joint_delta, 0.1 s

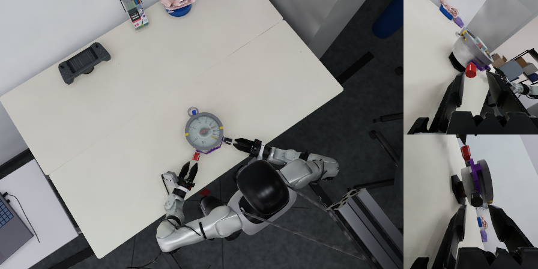R joints 13 -48 33 -17 -53 -8 -30, 208 -77 60, 78 63 0, 17 -21 96, 37. L joints -45 83 -98 -13 -110 -34 -45, 231 116 79, 53 -84 -10, -56 -43 71, 38. Camera 76 163 1440, 17 -10 -98, -56 -83 -1

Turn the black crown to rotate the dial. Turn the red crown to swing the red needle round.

R500500500500500500500501 L624460583534475469458499
